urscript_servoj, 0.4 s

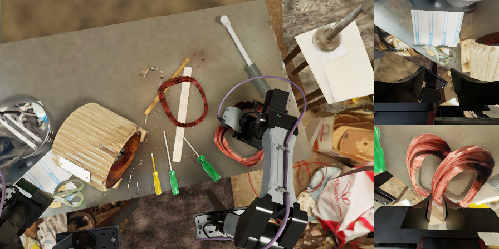R joints -24 99 67 -59 -10 -82, 263 -355 67, 6 17 -98, 85 -53 -4, 26. L joints 25 55 50 -65 -6 -14, 151 309 145, 27 24 -93, 65 -76 0, 73. Camera 219 -134 923, 14 -1 -99, -14 -99 0
servoj([-0.4235, 1.7241, 1.1726, -1.0368, -0.1749, -1.4334]) # right
rq_move(179) # right
servoj([0.4402, 0.9616, 0.8741, -1.1267, -0.0968, -0.2477]) # left
rq_move(41) # left

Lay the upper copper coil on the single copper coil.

servoj([-0.4125, 1.6779, 1.2210, -1.0934, -0.1707, -1.4201]) # right
rq_move(255) # right
rq_move(39) # left
